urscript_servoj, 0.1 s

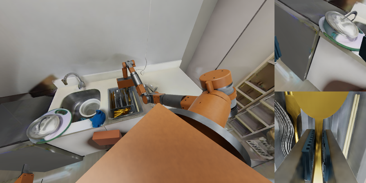R joints 142 -85 -72 -60 -12 111 10, 560 -413 86, 0 0 -100, -50 -87 0, 9. L joints -66 -94 100 -130 15 38 -24, 467 383 147, 93 -1 -36, 9 -96 27, 88. Torso joints 319. Base. Head -45 48. Camera 41 -42 765, 48 -47 -74, -71 -71 -1
servoj([2.4739, -1.4856, -1.2545, -1.0507, -0.2110, 1.9362, 0.1797]) # right
rq_move(229) # right
servoj([-1.1491, -1.6454, 1.7472, -2.2668, 0.2643, 0.6631, -0.4139]) # left
rq_move(0) # left
set_torso([0.319])
set_base([0.000, 0.000, 0.0000])
set_head([-0.7856, 0.8370])

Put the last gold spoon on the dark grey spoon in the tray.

servoj([2.4555, -1.4859, -1.2492, -1.0161, -0.2059, 1.8835, 0.1849]) # right
rq_move(255) # right
set_base([0.000, 0.000, 0.0002])
set_head([-0.7828, 0.8353])
